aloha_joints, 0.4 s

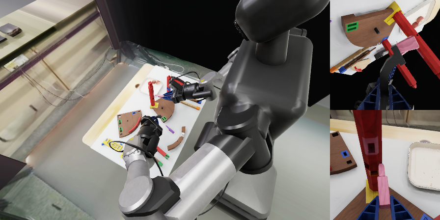R joints -16 -36 63 -116 33 61 -18, 378 -64 122, 83 20 -52, 23 -97 1, 13. L joints -55 84 -90 -111 0 -20 -107, 328 128 192, 26 -79 -56, 86 -8 51, 10. Camera 104 436 910, 24 -45 -86, -88 -47 0
[-0.961, 1.461, -1.570, -1.935, -0.005, -0.341, -1.859, 0.10, -0.284, -0.620, 1.094, -2.021, 0.572, 1.057, -0.308, 0.12]

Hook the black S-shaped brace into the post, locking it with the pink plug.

[-0.823, 1.339, -1.412, -1.937, 0.103, -0.260, -1.779, 0.00, -0.284, -0.620, 1.094, -2.021, 0.572, 1.057, -0.308, 0.00]
